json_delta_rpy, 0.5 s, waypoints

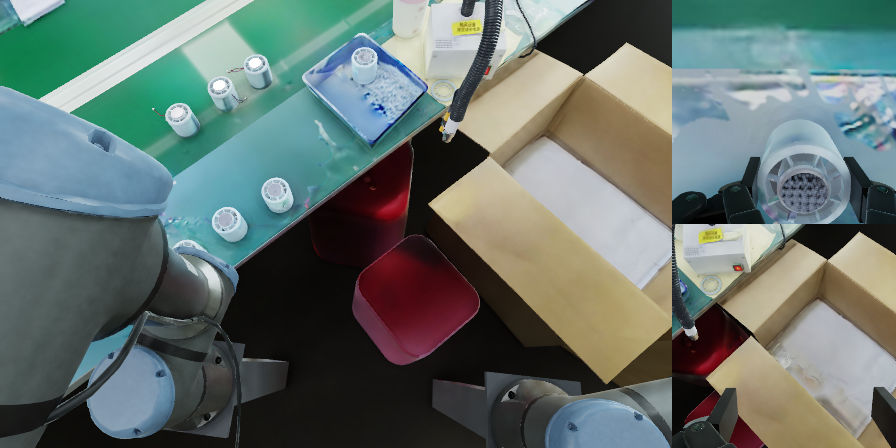R 379 -370 425, 48 -1 -88, 0 -100 1, 87. L 202 588 82, 0 0 -100, 70 -71 0, 57. Camera 69 2 763, 33 9 -94, 11 -99 -6

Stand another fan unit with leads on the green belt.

{"left": {"position": {"x": 26.1, "y": 38.7, "z": 29.5}, "grip": 0.19}}
